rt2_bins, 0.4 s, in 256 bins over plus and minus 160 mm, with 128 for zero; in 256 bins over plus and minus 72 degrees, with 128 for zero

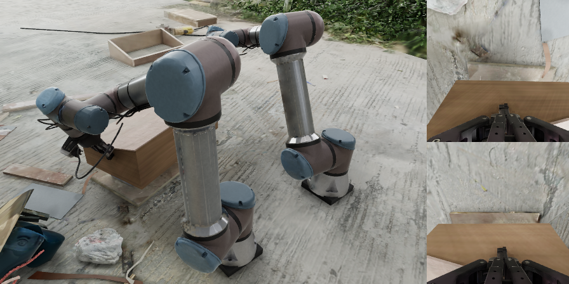R 630 -88 185, -16 47 -87, -95 -32 0, 0. L 446 412 185, 15 -46 -87, 94 33 -1, 0. Camera -504 709 845, 66 -52 -54, -61 -79 1

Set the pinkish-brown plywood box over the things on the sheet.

0 128 125 122 128 128 128 255 129 125 122 128 128 128 254
